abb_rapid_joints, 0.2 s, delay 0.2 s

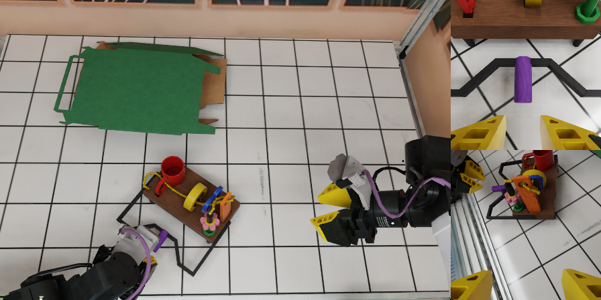R joints -7 65 61 -80 -51 -62, 193 -205 227, 18 76 -63, 86 -43 -29, 50. L joints -64 49 21 -24 -18 -21, 149 117 81, 53 -39 -75, -59 -81 0, 26. Camera 1 -4 859, 44 -5 -90, -3 -100 5
T_ROB_R: MoveAbsJ [-6.7,65.4,60.8,-80.4,-51.5,-62.3], vmax, fine, tool0;
T_ROB_R: g_MoveTo 49.7;
T_ROB_L: MoveAbsJ [-63.5,49.3,21.4,-23.8,-17.7,-21.4], vmax, fine, tool0;
T_ROB_L: g_MoveTo 26.0;

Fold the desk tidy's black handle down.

T_ROB_L: MoveAbsJ [-60.9,56.5,20.1,-14.8,-16.3,-19.3], vmax, fine, tool0;
T_ROB_L: g_MoveTo 39.6;
